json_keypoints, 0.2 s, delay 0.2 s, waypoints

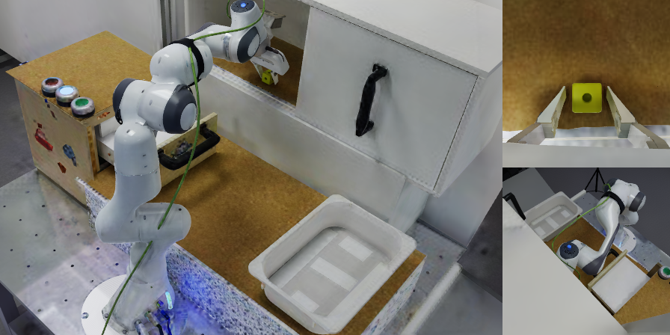R 683 130 258, 43 -2 -90, 0 -100 1, 57. Camera -630 -853 1284, 59 47 -66, 65 -76 5
{"arm": {"points": [631.8, 131.7, 366.5, 683.2, 168.4, 257.4, 682.8, 91.3, 258.5]}}

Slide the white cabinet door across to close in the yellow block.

{"arm": {"points": [609.0, 130.1, 383.8, 661.2, 168.6, 275.6, 661.0, 90.9, 275.8]}}
